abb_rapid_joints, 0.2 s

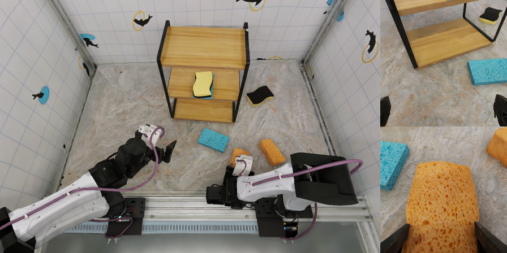R joints 86 90 31 -43 51 105, 147 -158 34, 77 -20 -60, -25 -97 0, 55. L joints -50 40 22 -10 -18 -9, 218 128 168, 78 -44 -44, -49 -87 0, 96. Camera -121 2 845, 49 4 -87, 0 -100 -4
T_ROB_R: MoveAbsJ [85.7,89.9,31.1,-43.1,50.9,104.9], vmax, fine, tool0;
T_ROB_R: g_MoveTo 54.9;
T_ROB_L: MoveAbsJ [-50.4,39.8,22.3,-10.0,-18.0,-8.9], vmax, fine, tool0;
T_ROB_L: g_MoveTo 95.7;

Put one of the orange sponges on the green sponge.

T_ROB_R: MoveAbsJ [85.2,80.7,39.6,-55.7,52.9,98.9], vmax, fine, tool0;
T_ROB_R: g_MoveTo 14.0;
